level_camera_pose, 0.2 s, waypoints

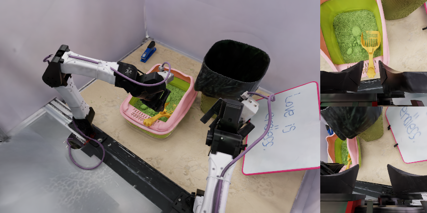R 213 684 471, 32 59 74, 75 32 -58, 89. L -11 771 636, 48 75 45, 73 -5 -68, 49. Camera 938, 0 78 63, 100 0 0
R553671368532559574575532442089 L497693409548575545573495432049

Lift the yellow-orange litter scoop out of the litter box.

L498695409544575549575499434050
